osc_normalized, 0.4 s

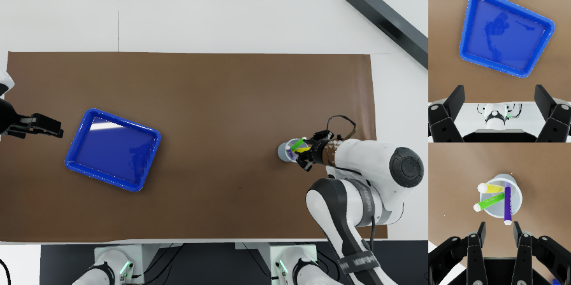R 493 -342 181, 18 7 -98, -81 58 -10, 47. L 516 382 364, -14 -1 -99, 0 -100 1, 87. Camera 442 -23 870, 10 -3 -99, -1 -100 3

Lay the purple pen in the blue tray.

[0.031, 0.044, -0.227, 0.000, 0.000, 0.000, -0.07, 0.000, 0.000, 0.000, 0.000, 0.000, 0.000, -0.99]
